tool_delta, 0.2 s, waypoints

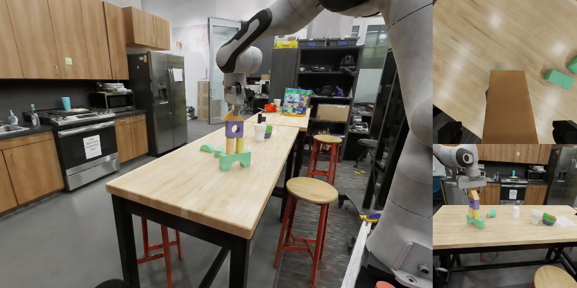R 76 140 942, 1 100 -2, -18 2 98, 78. Camera 405, 0 29 96, 100 -2 0

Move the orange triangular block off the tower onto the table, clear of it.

R501501511499501500500
